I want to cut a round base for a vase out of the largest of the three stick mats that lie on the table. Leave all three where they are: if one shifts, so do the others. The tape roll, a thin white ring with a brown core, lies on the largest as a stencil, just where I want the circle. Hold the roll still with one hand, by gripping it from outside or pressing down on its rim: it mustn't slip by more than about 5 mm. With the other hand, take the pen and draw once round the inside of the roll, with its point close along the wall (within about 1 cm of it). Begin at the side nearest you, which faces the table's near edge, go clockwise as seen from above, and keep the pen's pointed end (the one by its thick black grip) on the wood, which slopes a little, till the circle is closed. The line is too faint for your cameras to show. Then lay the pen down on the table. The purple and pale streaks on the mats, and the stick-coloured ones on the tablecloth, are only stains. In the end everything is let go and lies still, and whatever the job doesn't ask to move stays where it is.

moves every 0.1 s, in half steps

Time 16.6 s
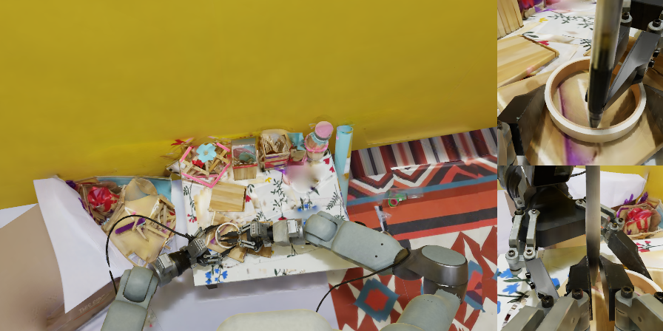C569 R477833324402522495494497600010e613766286 L486839329579531553556499417076e413781205

R499504533
R504502536
R510502536
R516502534
R519502531
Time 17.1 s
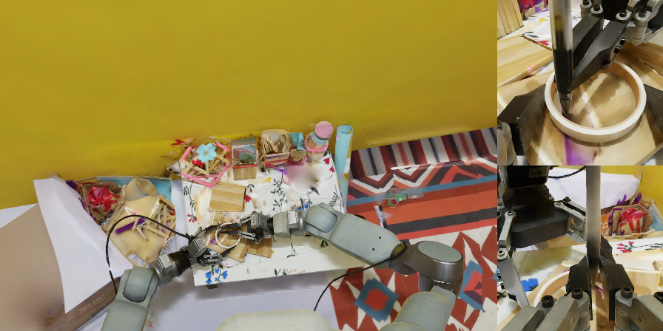C569 R478833330402522495494497600010e611766288 L486839329579531553556499417076e413781205

R523502527e503502495
R526502525e506502492
R528502518
R532502512
R532502507
